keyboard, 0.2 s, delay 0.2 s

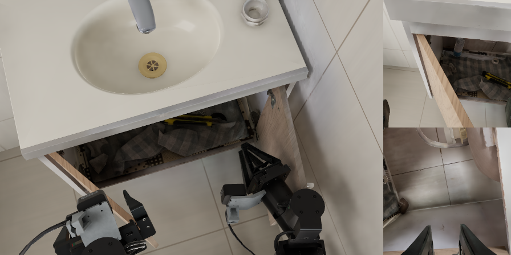R 108 915 248, -50 18 84, 10 -96 26, 24. L -153 786 114, -35 53 77, 91 -2 42, 98. Camera 1245, 0 95 31, 100 0 0

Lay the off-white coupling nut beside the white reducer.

R> d5 r3 i2 q1 l1
